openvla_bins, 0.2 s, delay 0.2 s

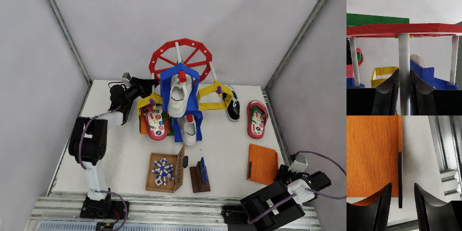R 497 300 893, 16 -7 99, 96 25 -13, 35. L -85 -157 902, 71 -65 27, -17 -53 -83, 14. Camera 931, 3 -57 -82

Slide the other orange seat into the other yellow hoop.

128 128 128 128 128 128 104 128 128 128 128 128 128 0
